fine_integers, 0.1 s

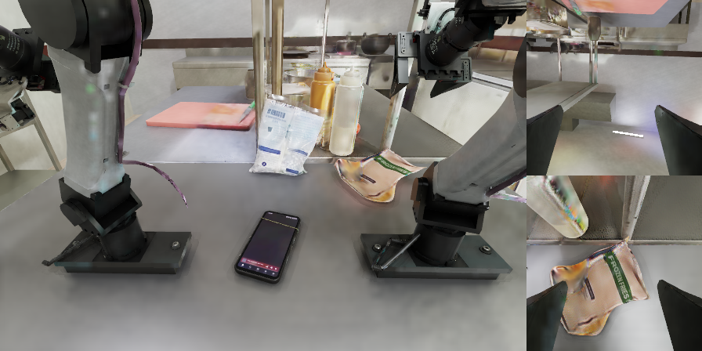R 276 -304 213, 83 2 -56, 1 -100 -2, 87. L 208 397 281, 79 -13 -60, 14 99 -3, 87. Camera -318 4 339, 86 4 -50, 3 -100 -2
27594,-30406,21326,-27549,-44,-14540,8700,20770,39702,28079,1363,22187,-1137,8700

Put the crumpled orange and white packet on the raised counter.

27137,-30404,20389,-26991,603,-13921,8700,22064,36452,25782,3648,22956,-1553,8700
